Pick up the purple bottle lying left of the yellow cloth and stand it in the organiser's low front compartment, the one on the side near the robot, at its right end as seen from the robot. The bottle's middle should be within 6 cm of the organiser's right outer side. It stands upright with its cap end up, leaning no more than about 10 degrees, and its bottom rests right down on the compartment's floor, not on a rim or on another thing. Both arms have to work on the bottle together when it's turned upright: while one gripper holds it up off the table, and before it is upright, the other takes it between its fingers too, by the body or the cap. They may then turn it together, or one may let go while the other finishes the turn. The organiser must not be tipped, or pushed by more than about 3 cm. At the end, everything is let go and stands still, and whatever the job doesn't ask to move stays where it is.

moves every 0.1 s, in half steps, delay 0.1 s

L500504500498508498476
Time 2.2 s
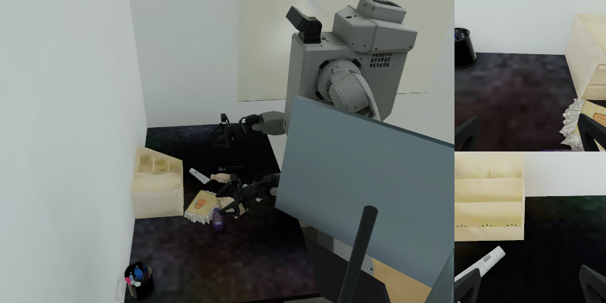C535 R482750641408537490490502599089e641736652 L491745519407535489488498599089e648737543

L500510502495518493476
L500516500491528491488
L500518496487532489500
L500520496487536487500
L498520498487536489500
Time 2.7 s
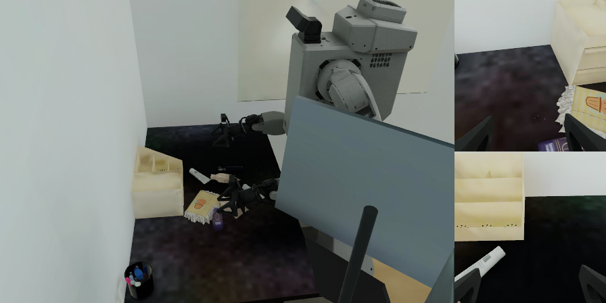C535 R482750641408537490490502599089e641736652 L491748521409540506508503600064e648736529

L499518494487534489500
L500520496487534489500
L500520498487536489500
L498520498487536489500
L498520498489536487500
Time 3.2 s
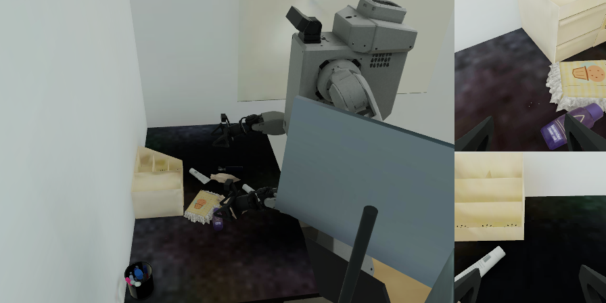C535 R482750641408537490490502599089e641736652 L490753521419550529538510592064e643732504

L498518498489536489500
L498516496487534489500
L498518498487536489500
L498518498487536489500
L497518492487534491500
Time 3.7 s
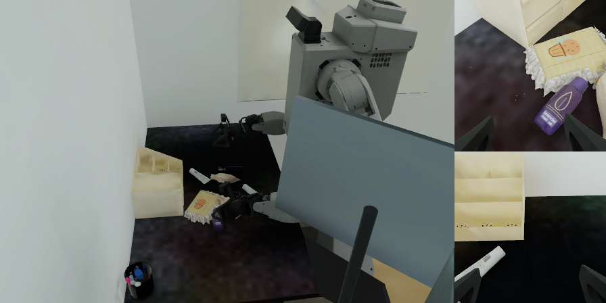C535 R482750641408537490490502599089e641736652 L490758522437561547566511574064e633725483

L497516492487534491500
L497518494487534489500
L495516491487534489500
L493512491487534491500
L493512489489534491500
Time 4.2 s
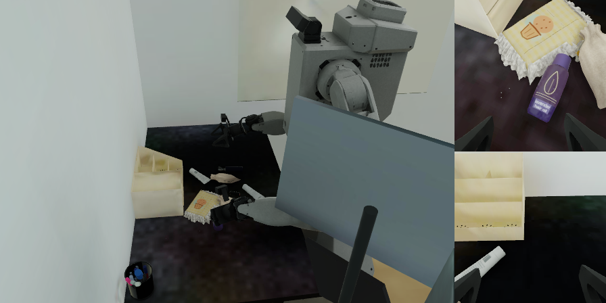C535 R482750641408537490490502599089e641736652 L491763523460571558587509549064e619718469

L493512491489536491500
L493512491489532491500
L491510491489528493500
L493506493492520495500
L494508495493522493500
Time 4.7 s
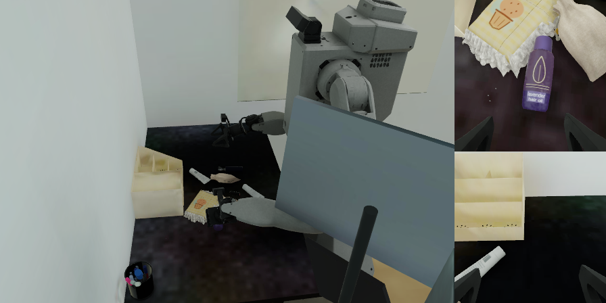C535 R482750641408537490490502599089e641736652 L490766522482578560597505522064e605713463

L498512498491528491500
L496512498493522493500
L488498495496508500500
L496498498
hold
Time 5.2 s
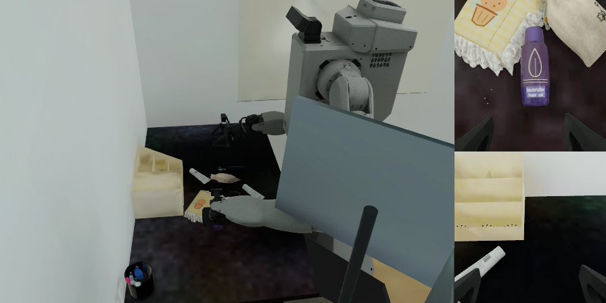C535 R482750641408537490490502599089e641736652 L489768522494582557600502507064e597713463

L506504501
L506504501
L506504501
L506504501
L504504500
hold
